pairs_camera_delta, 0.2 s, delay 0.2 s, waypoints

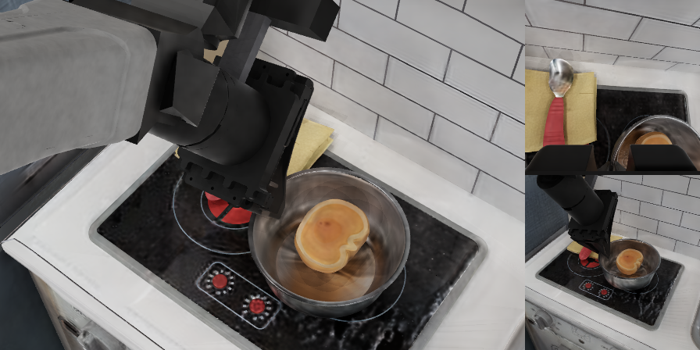R 6 25 652, 47 21 85, 79 33 -52, 5. Camera 596, 0 -58 -82

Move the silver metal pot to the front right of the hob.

position x=+3 y=-6 z=-10 rotation rx=+0.6 ry=+0.3 rz=+0.1 grip=-5
